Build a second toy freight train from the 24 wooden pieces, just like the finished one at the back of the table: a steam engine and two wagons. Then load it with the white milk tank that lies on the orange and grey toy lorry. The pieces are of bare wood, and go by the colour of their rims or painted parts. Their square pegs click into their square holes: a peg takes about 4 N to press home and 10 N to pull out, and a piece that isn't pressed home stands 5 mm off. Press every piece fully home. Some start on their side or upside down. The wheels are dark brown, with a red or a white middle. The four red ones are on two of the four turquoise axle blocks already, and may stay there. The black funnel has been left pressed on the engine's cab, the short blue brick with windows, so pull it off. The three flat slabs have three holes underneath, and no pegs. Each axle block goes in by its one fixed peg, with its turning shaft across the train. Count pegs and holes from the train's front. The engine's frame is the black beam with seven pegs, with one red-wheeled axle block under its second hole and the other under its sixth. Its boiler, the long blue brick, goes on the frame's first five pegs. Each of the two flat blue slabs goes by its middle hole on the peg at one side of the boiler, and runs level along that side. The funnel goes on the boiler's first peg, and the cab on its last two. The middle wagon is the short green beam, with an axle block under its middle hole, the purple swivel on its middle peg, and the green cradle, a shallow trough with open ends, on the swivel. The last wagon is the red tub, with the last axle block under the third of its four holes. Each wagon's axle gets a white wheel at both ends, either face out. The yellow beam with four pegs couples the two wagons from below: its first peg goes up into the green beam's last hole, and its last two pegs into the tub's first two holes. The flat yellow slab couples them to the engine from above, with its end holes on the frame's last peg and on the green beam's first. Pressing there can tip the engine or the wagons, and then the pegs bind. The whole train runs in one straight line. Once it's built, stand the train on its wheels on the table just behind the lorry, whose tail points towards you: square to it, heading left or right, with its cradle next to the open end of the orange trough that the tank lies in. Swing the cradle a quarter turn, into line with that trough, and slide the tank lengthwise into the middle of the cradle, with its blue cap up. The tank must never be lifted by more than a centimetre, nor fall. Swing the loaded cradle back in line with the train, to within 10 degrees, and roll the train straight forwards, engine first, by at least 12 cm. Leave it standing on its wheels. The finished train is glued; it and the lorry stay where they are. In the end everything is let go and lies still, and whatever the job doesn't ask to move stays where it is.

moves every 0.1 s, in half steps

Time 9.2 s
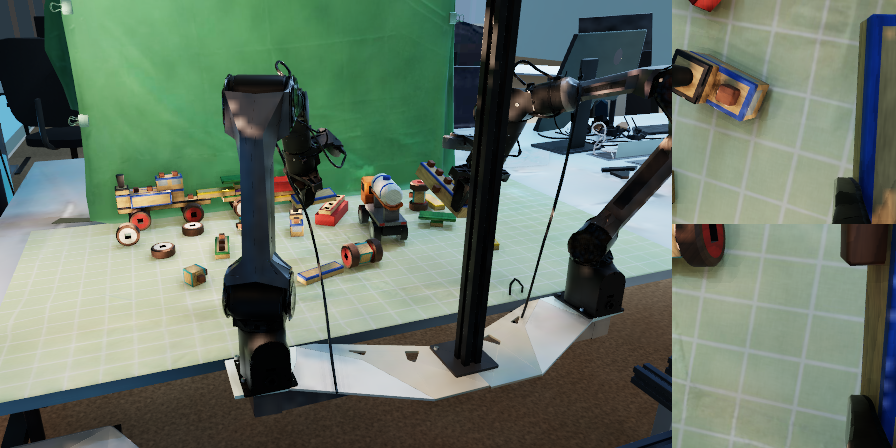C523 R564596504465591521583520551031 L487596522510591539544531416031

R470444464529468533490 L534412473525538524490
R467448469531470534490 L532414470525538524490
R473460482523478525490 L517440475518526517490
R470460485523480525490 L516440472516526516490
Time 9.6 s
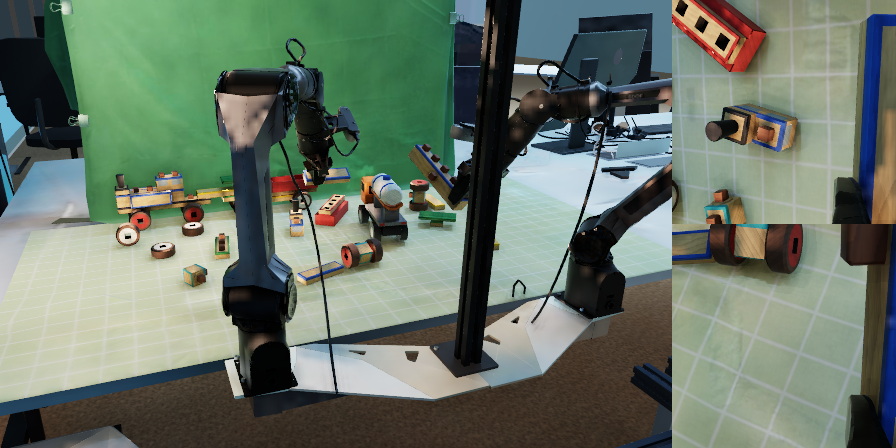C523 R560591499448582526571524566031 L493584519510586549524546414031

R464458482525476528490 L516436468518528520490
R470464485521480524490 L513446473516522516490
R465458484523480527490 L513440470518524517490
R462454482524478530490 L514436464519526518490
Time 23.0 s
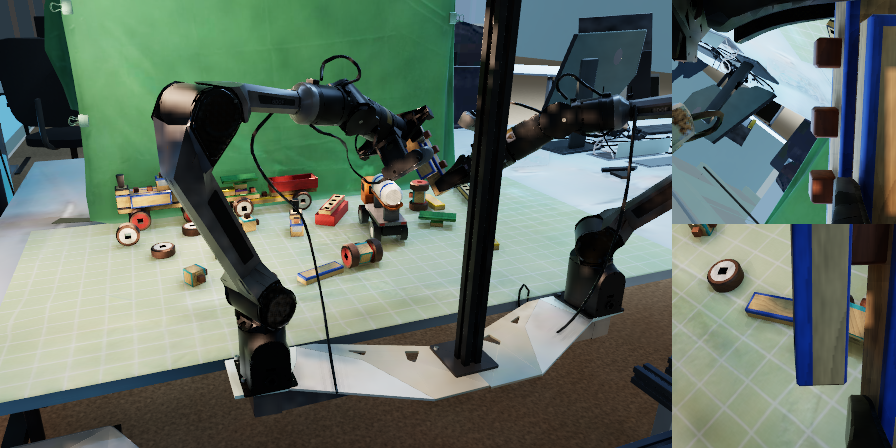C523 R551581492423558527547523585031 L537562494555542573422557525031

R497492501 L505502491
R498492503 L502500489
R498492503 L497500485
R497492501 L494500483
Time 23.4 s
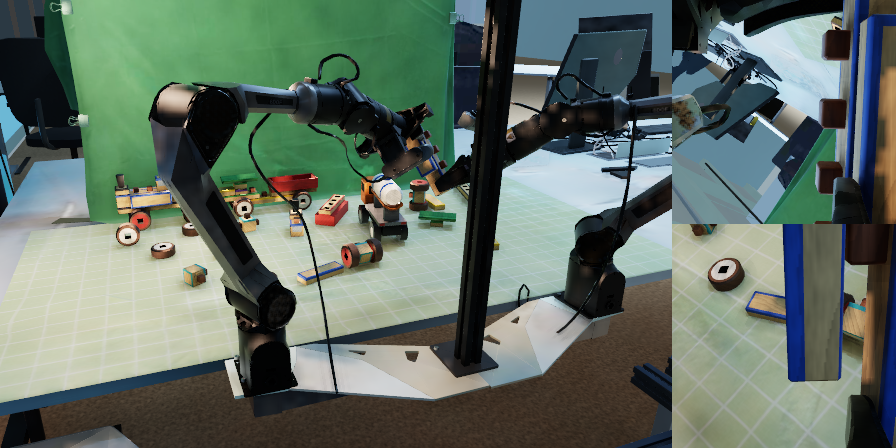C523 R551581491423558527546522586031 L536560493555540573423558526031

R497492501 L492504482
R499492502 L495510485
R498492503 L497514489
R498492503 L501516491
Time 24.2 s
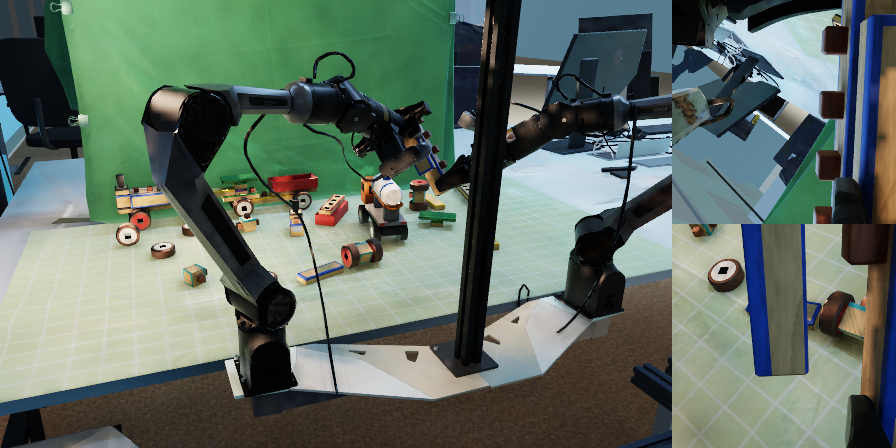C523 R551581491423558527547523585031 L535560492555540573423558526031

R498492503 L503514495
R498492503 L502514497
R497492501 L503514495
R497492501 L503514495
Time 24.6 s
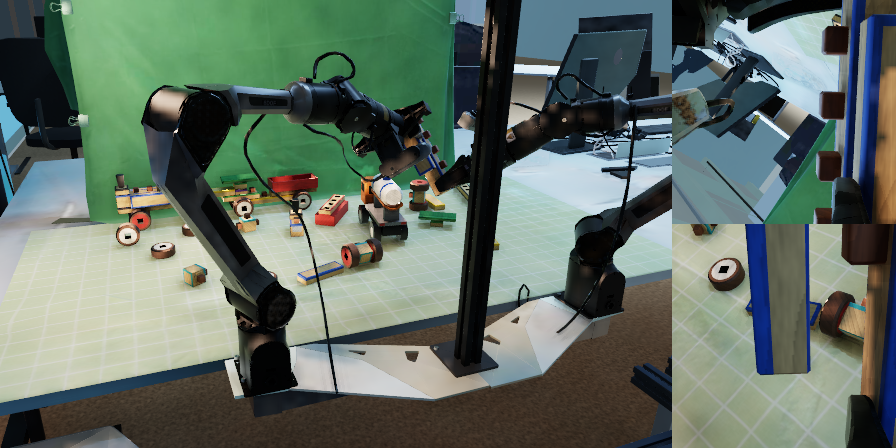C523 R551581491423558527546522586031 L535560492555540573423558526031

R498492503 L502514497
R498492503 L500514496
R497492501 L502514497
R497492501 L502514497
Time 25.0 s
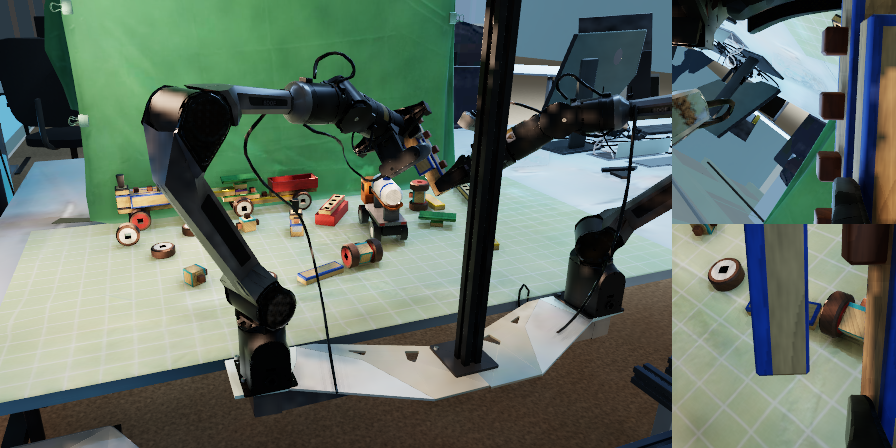C523 R551581491423558527546522586031 L535560492555540573423558526031

R497492501 L502514497
R498492503 L502514497
R498492503 L500514496
R496492502 L500514496
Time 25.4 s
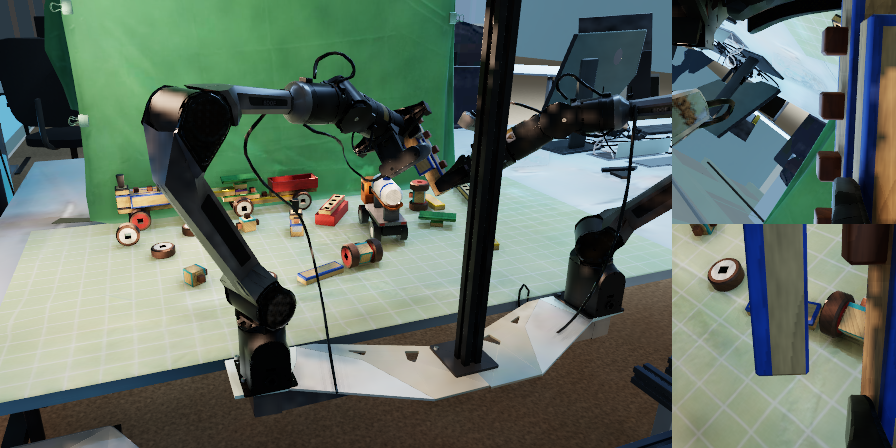C523 R551581491423558527546522586031 L535560492555540573423558526031

R497492501 L502514497
R499492502 L502514497
R499492502 L505520496
R498492503 L506524497
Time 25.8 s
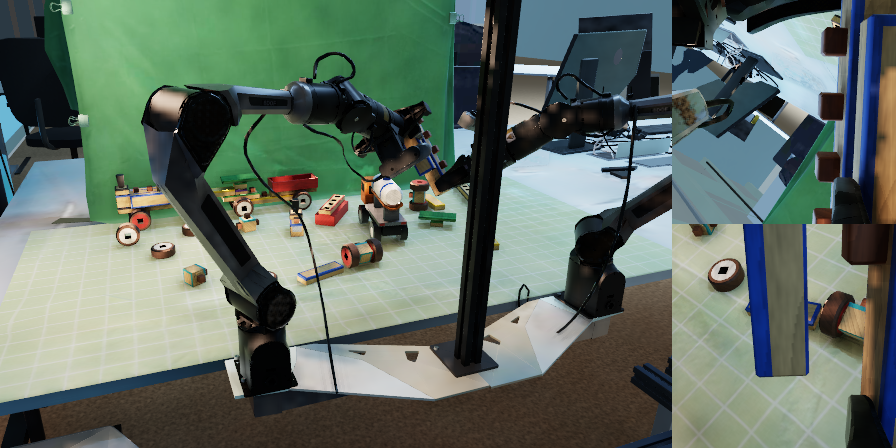C523 R551581491423558527546522586031 L535560492555540573423558526031

R497492501 L509528496
R497492501 L511524497
R499492502 L512520500
R498492503 L512518503
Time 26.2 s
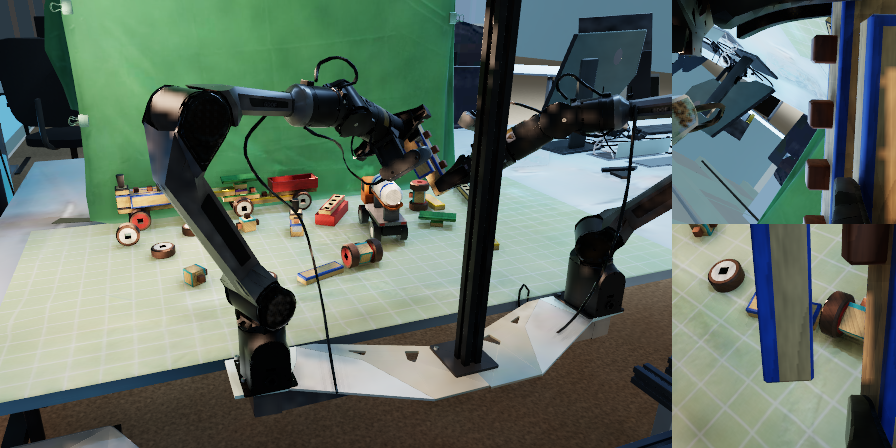C523 R551581491423558527547523585031 L535561492554541574423558525031

R498492503 L511518504
R497492501 L513516505
R497492501 L511514504
R497492501 L511514502
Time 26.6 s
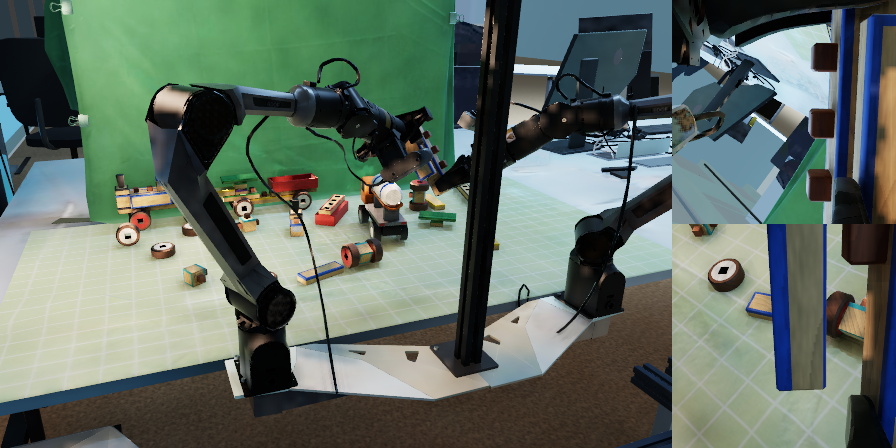C523 R551581491423558527547523586031 L536562492555541573422558526031

R498492503 L509510501
R498492503 L510510499
R498492503 L509510501
R497492501 L509510501
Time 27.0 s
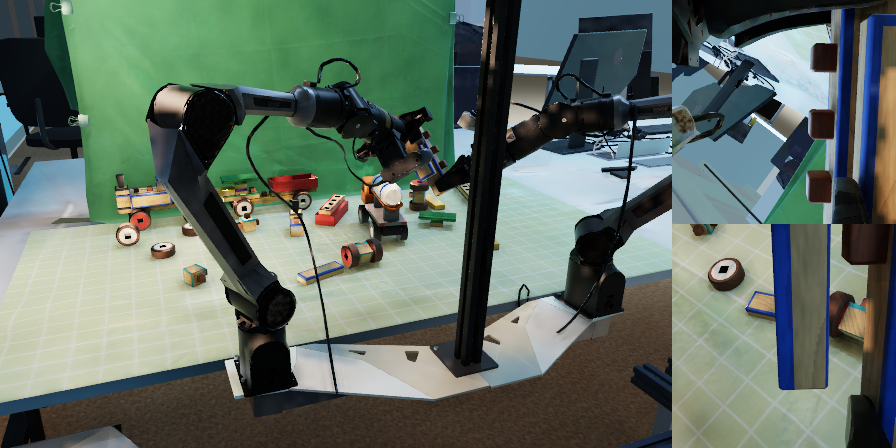C523 R551581491423558527546522586031 L536562493555541573422557526031

R497492501 L509510501
R498492503 L510510499
R498492503 L508510498
R497492501 L508510498
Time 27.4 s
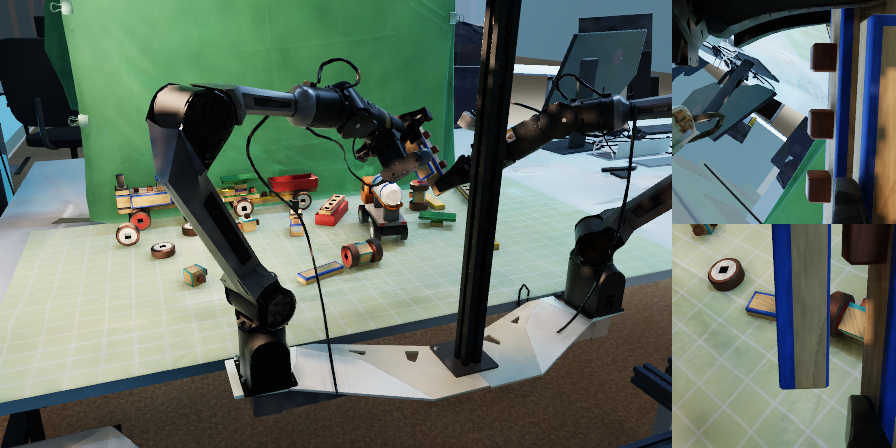C523 R551581491423558527546522586031 L536562493555541573422557526031

R499492502 L507510500
R497492501 L509510501
R498492503 L510510499
R498492503 L510510499
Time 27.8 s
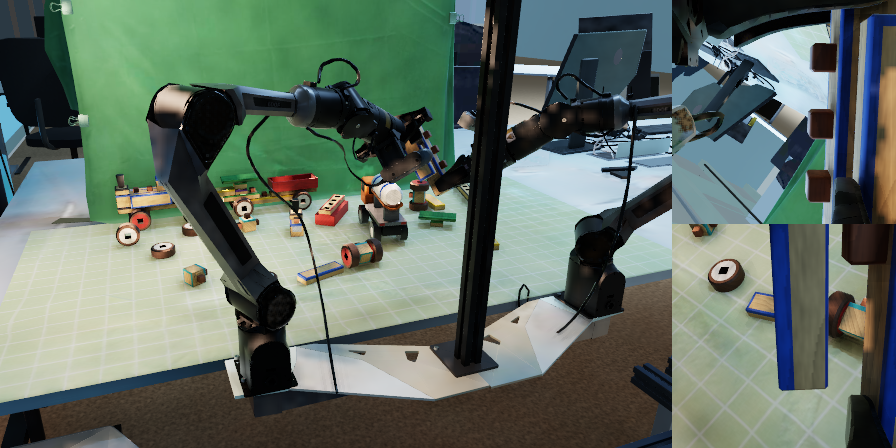C523 R551581491423558527546523586031 L536562493555541573422557526031

R498492503 L512508495
R497492501 L515506495
R499492502 L513506498
R497492501 L511508502
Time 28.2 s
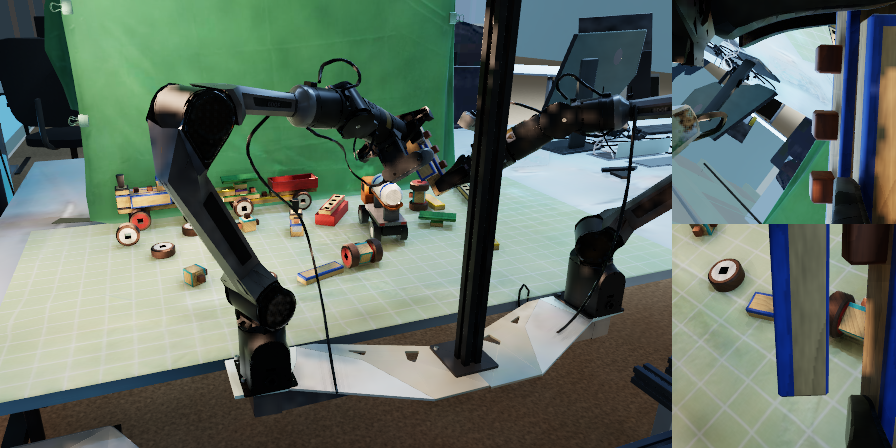C523 R551581491423558527546523586031 L537562492555541573423558525031

R498492503 L511508504
R498492503 L510508506
R498492503 L509506505
R497492501 L508506502
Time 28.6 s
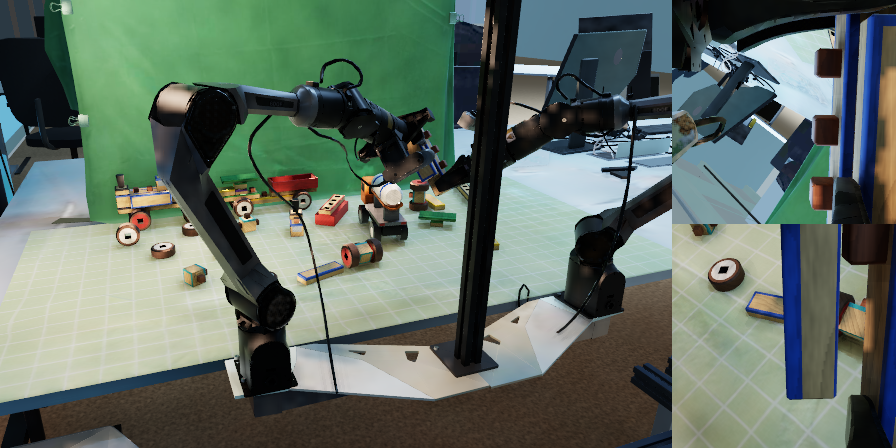C523 R551581491423558527546522586031 L537563493555541573422558526031

R497492501 L509504501
R499492502 L509504501
R498492503 L509504501
R498492503 L509506501
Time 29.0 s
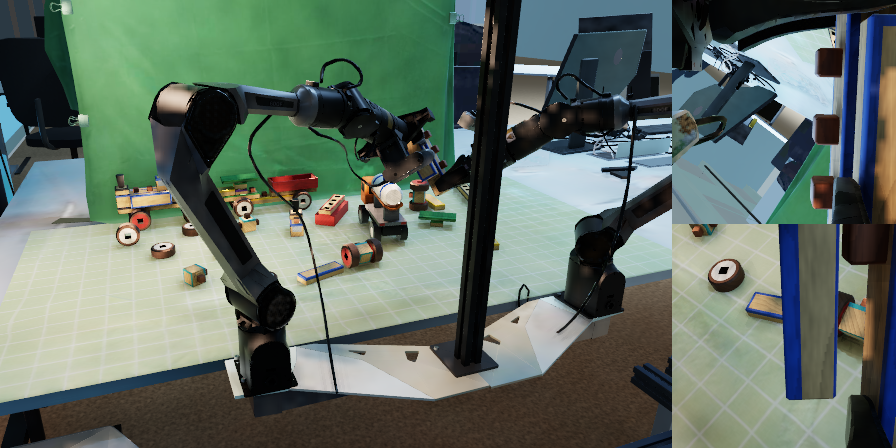C523 R551581491423558527546523586031 L537563493555541573422557526031

R497492501 L509506501
R497492501 L509506501
R497492501 L508506502
R498492503 L508506502
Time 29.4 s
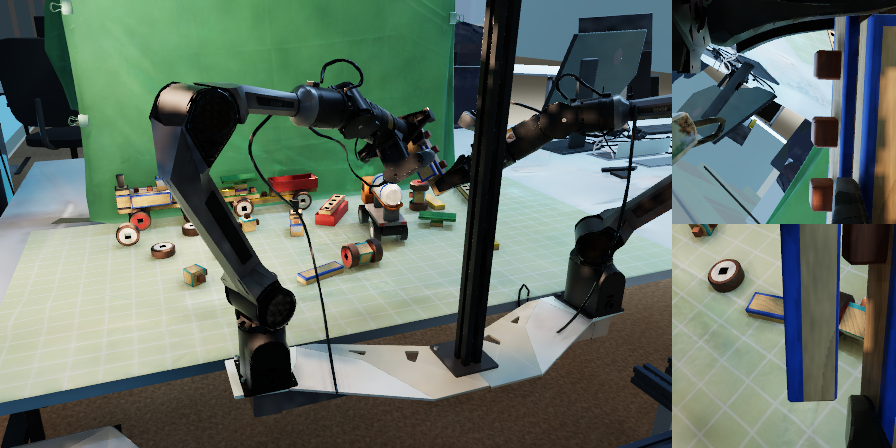C523 R551581491423558527547523585031 L537563493555542573422557526031

R498492503 L507504500
R498492503 L507502500
R497492501 L507502500
R497492501 L507502500
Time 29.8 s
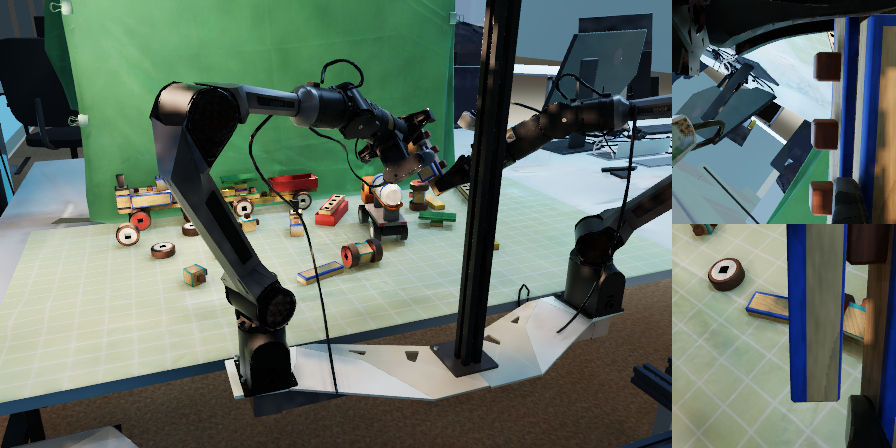C523 R551581491423558527546522586031 L537563493555542573422557526031

R499492502 L506502501
R498492503 L506502501
R498492503 L506502501
R497492501 L507500500
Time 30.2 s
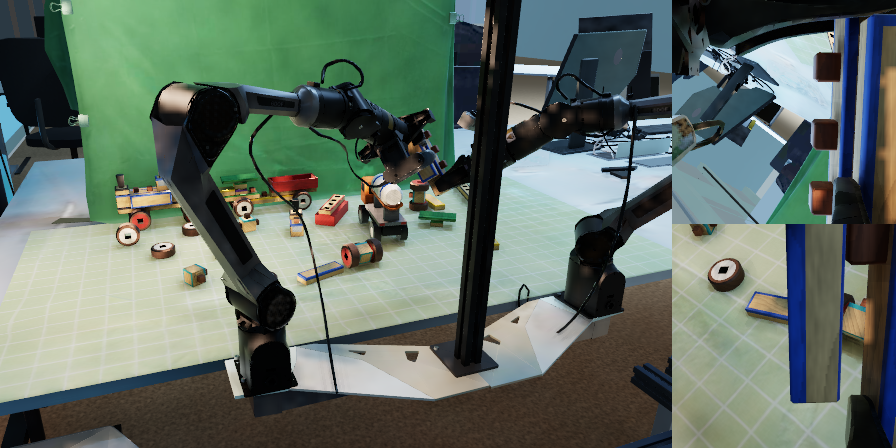C523 R551581491423558527546522586031 L537563493555542573422557525031

R497492501 L507500500
R497492501 L507500500
R498492503 L504500500
R498492503 L504498500
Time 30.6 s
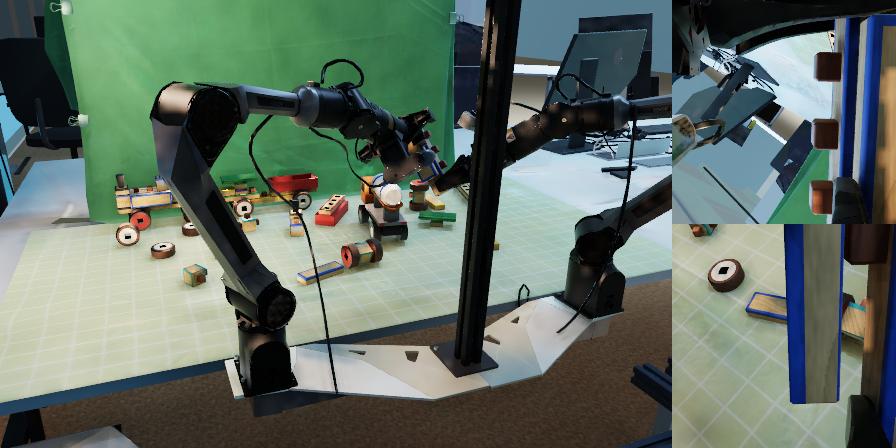C523 R551581491423558527546522586031 L537563493555542573422557526031

R499492502 L504496500
R497492501 L504494500
R497492501 L504496500
R497492501
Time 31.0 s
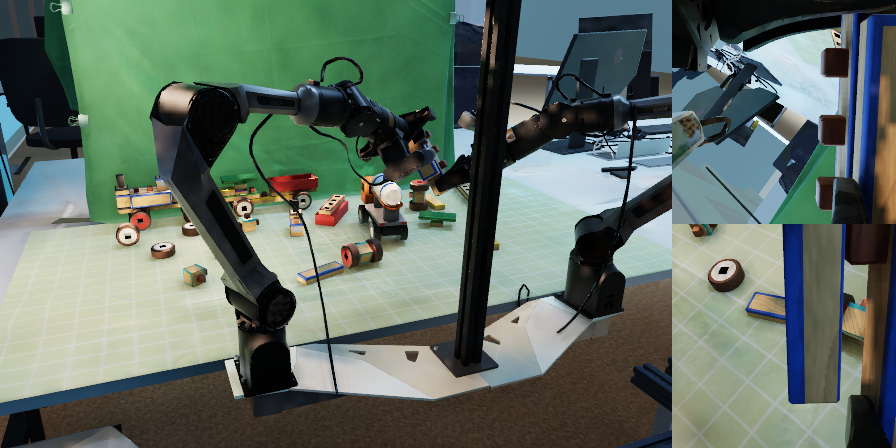C523 R551581491423558527547523585031 L538562493555541572423558526031

R498492503
R498492503
R498492503
R497492501
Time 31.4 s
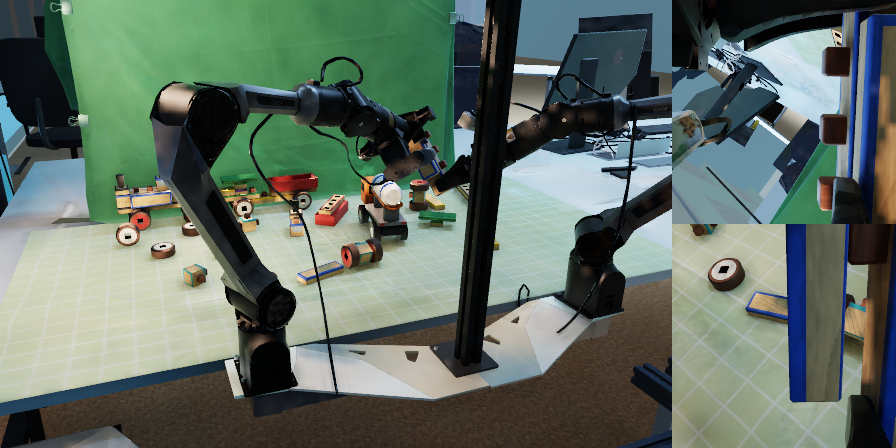C523 R551581491423558527546522586031 L538562493555541572423558526031

R499492502
R498492503
R498492503
R499492502
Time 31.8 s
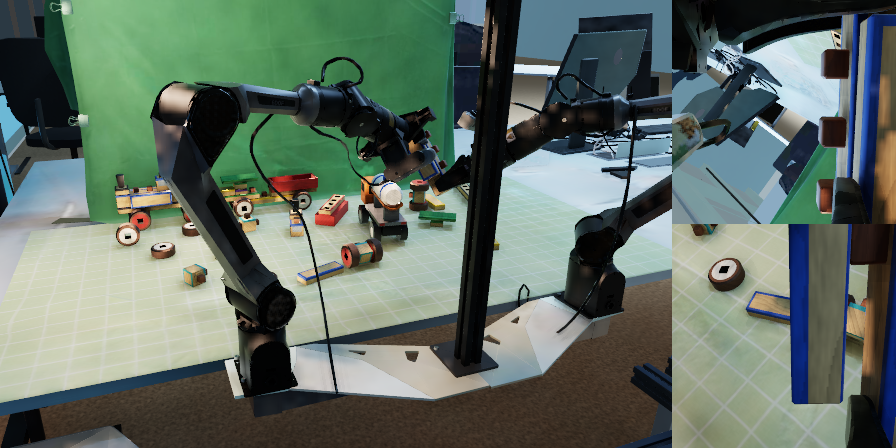C523 R551581491423558527546522586031 L538562493555542572422557526031

R499492502
R498492503
R499492502
R497492501 L497498501
R497492501 L497498501
R499492502 L498498503
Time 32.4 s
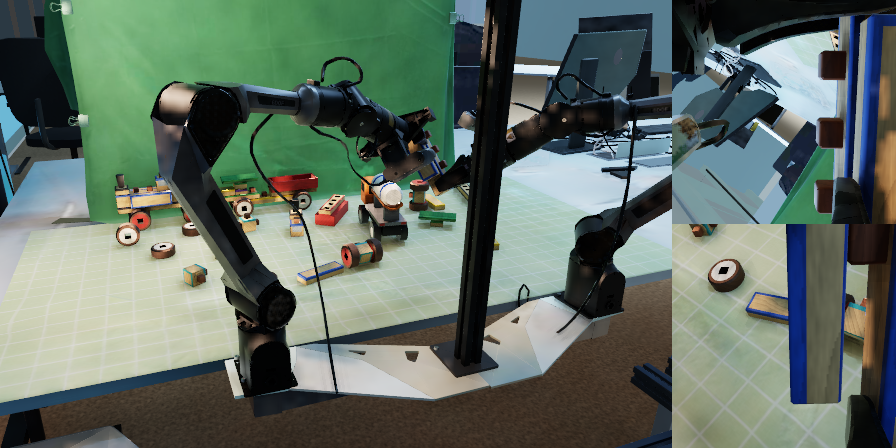C523 R551581491423558527547523585031 L538563493555542572422557526031

R498492503 L500498504
R498492503 L501498505
R497492501 L503500506
R497492501 L503502506
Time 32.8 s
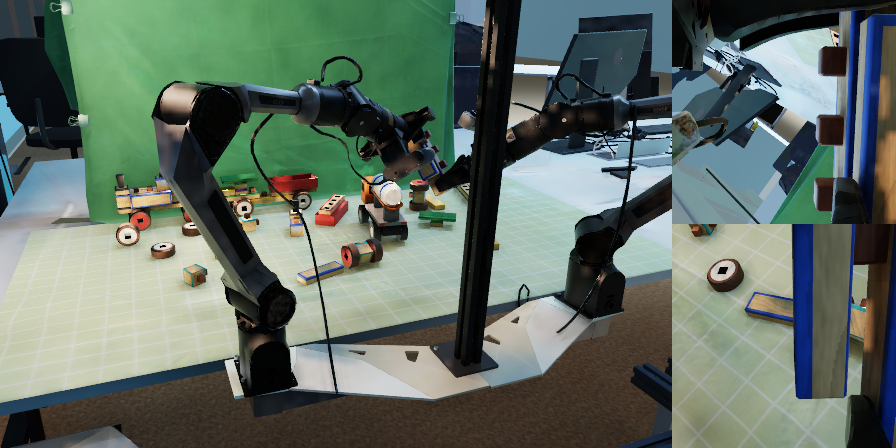C523 R551581492423558527547523585031 L538562494555542572422557526031

R497492501 L503502506
R497492501 L502502504
R497492501
R497492501
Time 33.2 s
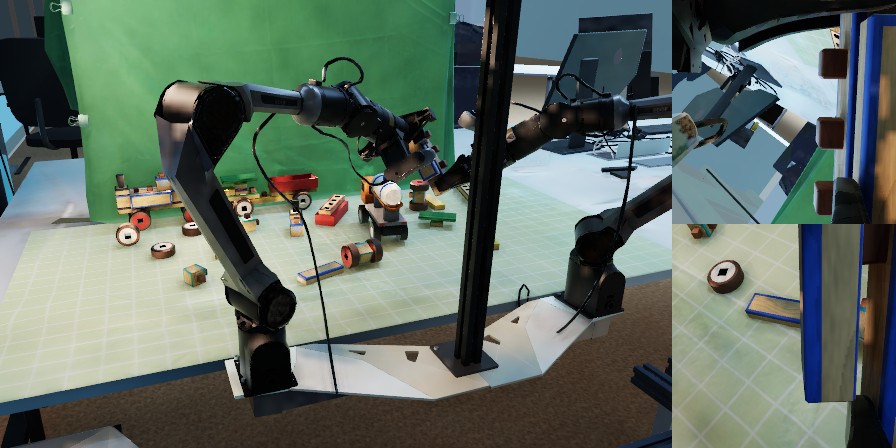C523 R551581492423558527547523585031 L538563494555542572423557526031

R499492502
R499492502
R499492502
R497492501
R497492501
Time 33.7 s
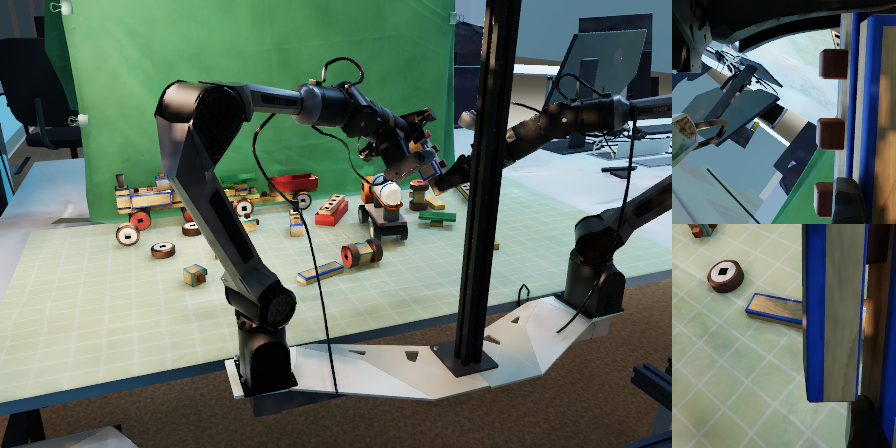C523 R551581492423558527547523586031 L538563494556542572423558526031

R497492501
R497492501
R499492502
R499494502
R497494501
R496492495502496501490 L500504504
R495490493502494504490 L502508508502500501490
R493488489504492505490 L504512514
R491486488505490503490 L503514515500498504490
R490484485507488504490 L502518517498498503490
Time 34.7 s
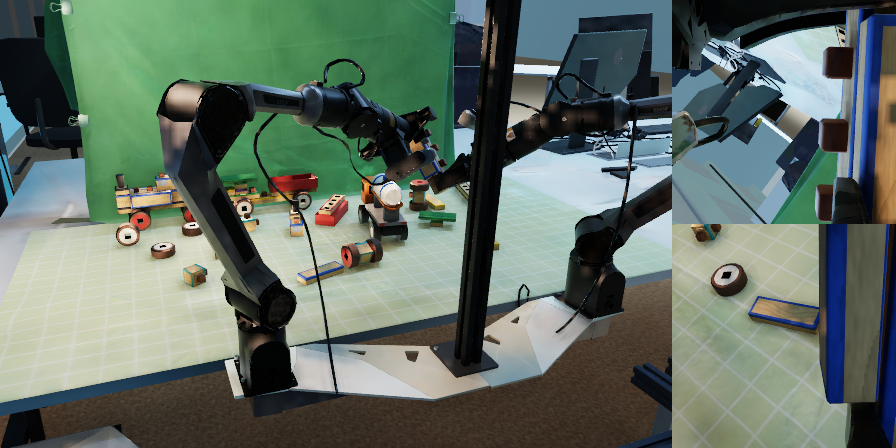C523 R550581491422557526546524586031 L539563496556540572423558527031

R489482482509486505490 L503522518495496501490
R489482482510486503490 L501522514
R489482482510488503490 L500518512498494499490
R489482482510488503490 L501514510501496503490
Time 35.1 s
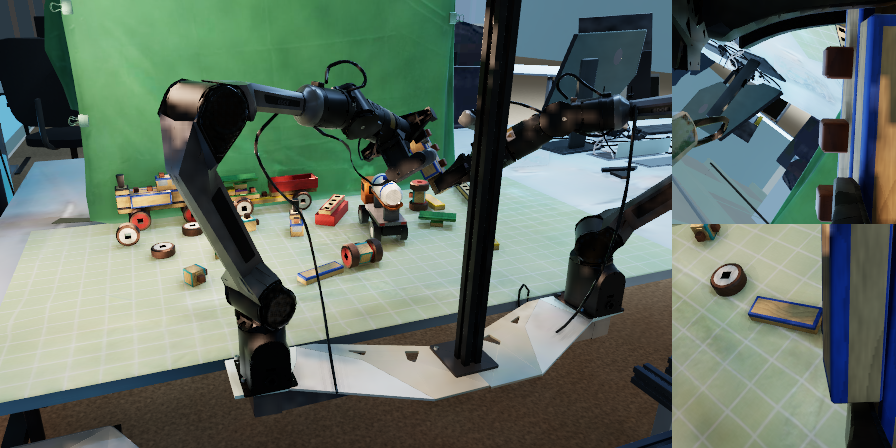C523 R551581492422557527546523586031 L539563496556540573423558527031

R488482481509486505490 L501514510502498508490
R488480481507486504490 L500512512498502511490
R488480481507486504490 L500512512497504510490
R488480481507486504490 L499510513496502507490
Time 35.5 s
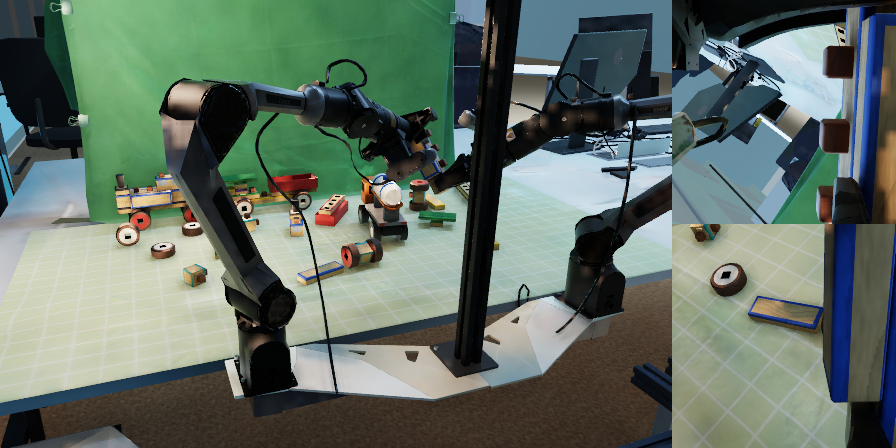C523 R551581492422557526547524585031 L539563496556541572423558527031

R489480482510486503490 L498510511496500502490
R493486489511490502490 L500508504497498501490
R496492495509492501490 L500506500498498499490
R498492496507494500490 L500508500
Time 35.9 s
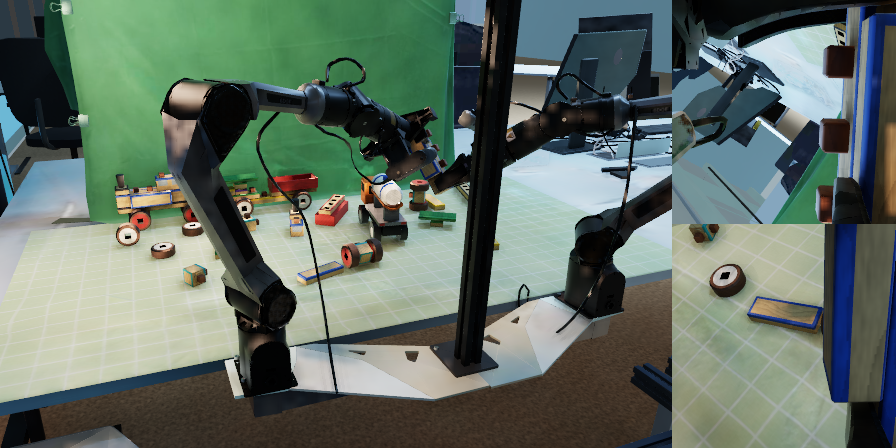C523 R551581492422557527547524585031 L539563496556541572423558527031

R498496499507496500490 L501506498502500501490
R501498503505498499490 L501504494
R501500503503500499490 L500502493501502503490
R502502504 L497502494500500500490
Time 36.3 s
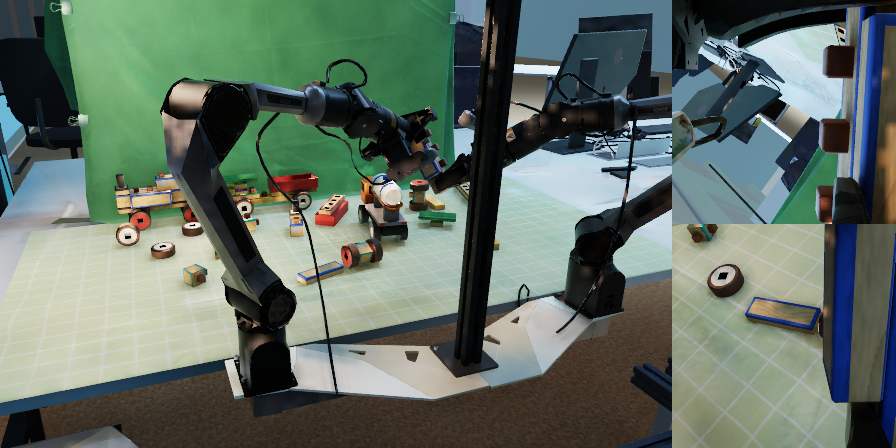C523 R551581492422557527547523585031 L539563497556540573423558527031

R504504505501502498490 L494500494498500499490
R504504505 L497498494
R504506505499502497490 L499498490500502500490
R504504505 L499498490
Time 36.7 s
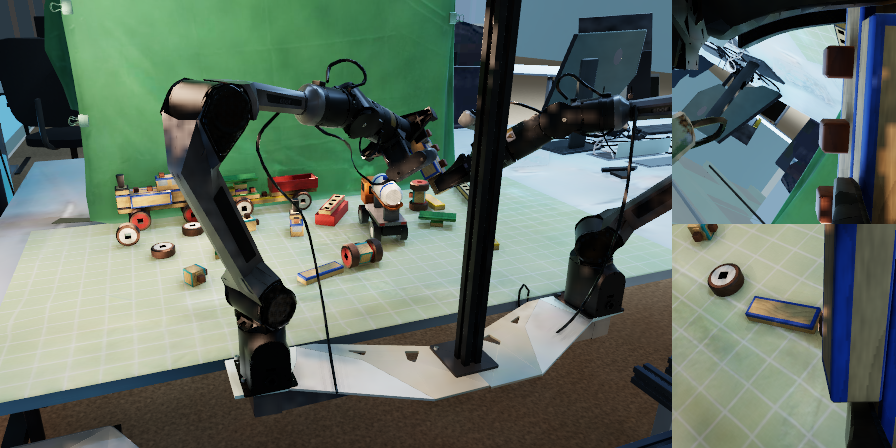C523 R551581492422557527547523585031 L539563496556541572423558527031

R504504505 L498498492
R504506505 L498498492
R504504505 L498498492
R504504505 L498498492
R504506505 L498498492
R504504505 L498498492
R504504505 L498498492
R504504505 L498498492
R504504505 L498498492
R504504505 L498498492
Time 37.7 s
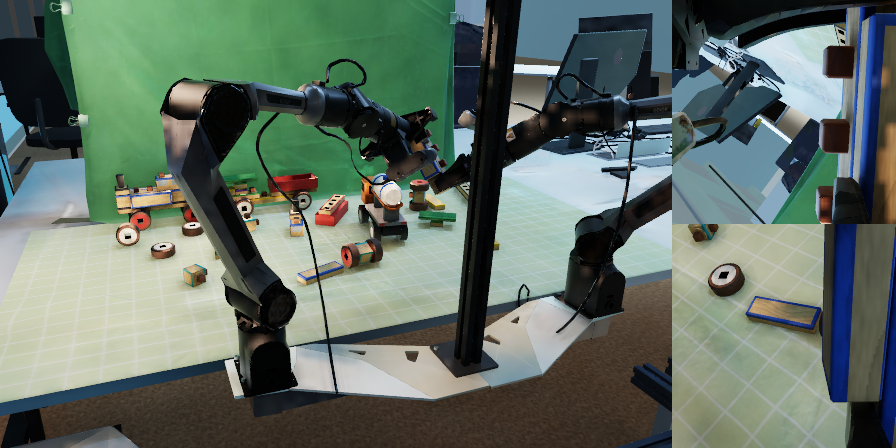C523 R551581492422557527547523585031 L539563496556540572423558527031

R504504505 L498498492
R504506505 L499498495
R503506506 L499500495
R505506507
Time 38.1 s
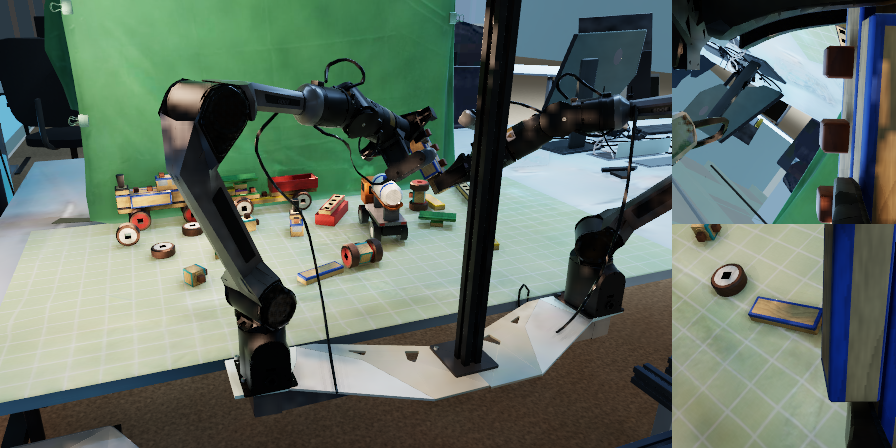C523 R550581492422557527546523586031 L539563496556540572423558527031

R505506507
R505506507 L499504502
R505506507 L498506503499498502490
R507506508 L498506503
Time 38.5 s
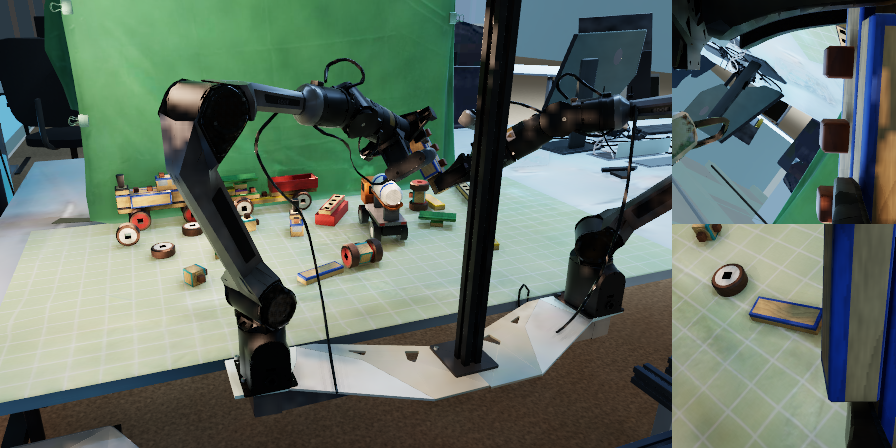C523 R550581491422557526546523586031 L539563496556540572423558528031

R507506508 L498506503
R505506507 L498506503499498502522
R505506507 L498506503499498502522
R505506507 L498506503499498502515
